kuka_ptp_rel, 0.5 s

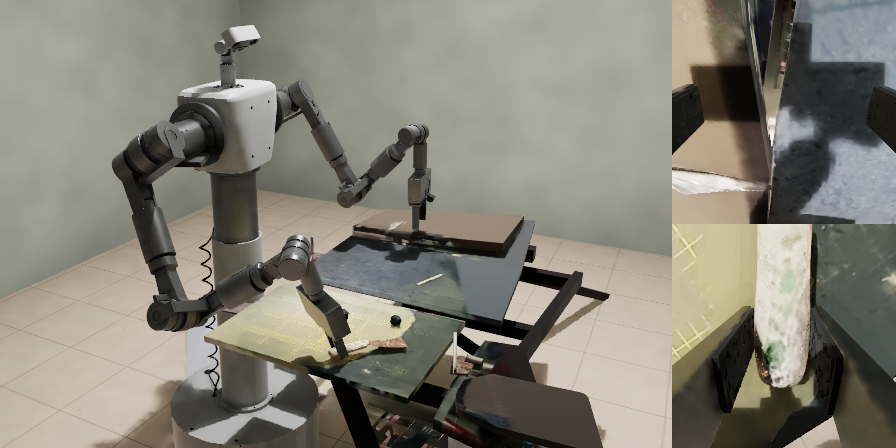R joints 125 -67 -96 -92 40 108 -34, 474 -350 27, 23 25 -94, 74 -68 1, 29. L joints -119 -87 104 -108 -13 133 -20, 487 430 108, 3 -1 -100, 1 -100 1, 94. Camera 956 -1672 876, -33 88 -34, 94 35 0

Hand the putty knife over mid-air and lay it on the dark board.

R: PTP_REL {A1 2.48, A2 -0.12, A3 0.80, A4 -2.28, A5 0.81, A6 4.59, A7 1.77}
R: GRIP(0.0)
